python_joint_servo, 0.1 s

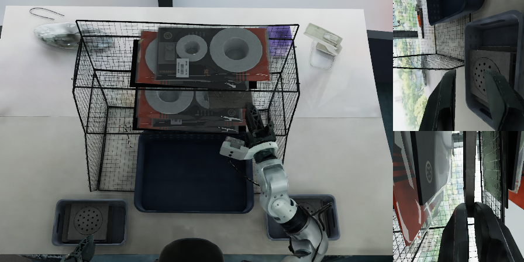R joints -51 -46 17 -26 -40 37 38, 411 -124 310, 97 23 2, 0 -9 100, 9. L joints 54 35 56 -31 10 -46 -38, 142 251 125, 80 -33 -51, -52 5 -85, 25. Camera -1 4 1147, 39 -1 -92, -1 -100 1
right.servo_j([-0.897, -0.807, 0.302, -0.451, -0.697, 0.640, 0.666])
right.gripper.move(0.009)
left.servo_j([0.951, 0.616, 0.981, -0.546, 0.168, -0.797, -0.662])
left.gripper.move(0.025)

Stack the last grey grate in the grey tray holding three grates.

right.servo_j([-0.899, -0.800, 0.302, -0.459, -0.705, 0.649, 0.658])
right.gripper.move(0.000)
left.gripper.move(0.026)
